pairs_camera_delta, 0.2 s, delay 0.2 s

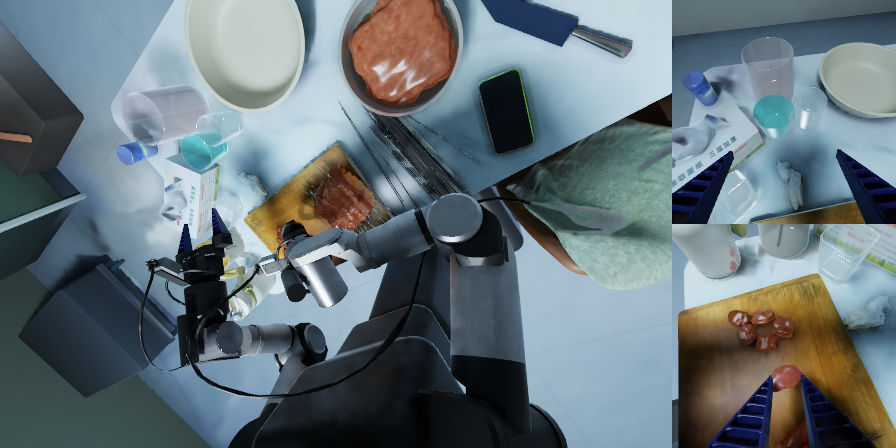R -112 31 874, -33 -16 93, -40 -87 -29, 29. L -323 -10 771, -25 -93 26, 82 -34 -46, 103. Camera 787, -32 45 -84

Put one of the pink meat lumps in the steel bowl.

R: position x=+5 y=-46 z=-39 rotation rx=+1.5 ry=+0.3 rz=+2.7 grip=-29
